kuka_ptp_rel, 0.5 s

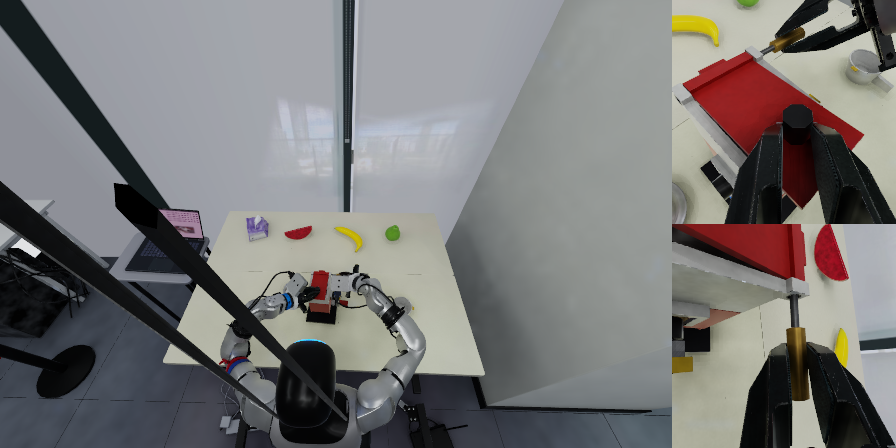R joints -76 -54 49 3 17 24 40, 403 -58 187, 61 55 -57, 73 -9 68, 11. L joints -64 53 -16 -14 -90 70 7, 331 30 208, 53 -71 -46, -76 -64 11, 15. Camera -76 -66 1005, 67 3 -74, 1 -100 -3

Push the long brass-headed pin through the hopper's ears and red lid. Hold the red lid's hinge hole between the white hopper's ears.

R: PTP_REL {A1 -1.02, A2 1.93, A3 0.72, A4 -0.07, A5 -0.29, A6 1.97, A7 -0.81}
R: GRIP(6.6)
L: PTP_REL {A1 0.00, A2 0.03, A3 0.00, A4 0.00, A5 0.00, A6 0.03, A7 0.20}
L: GRIP(0.0)
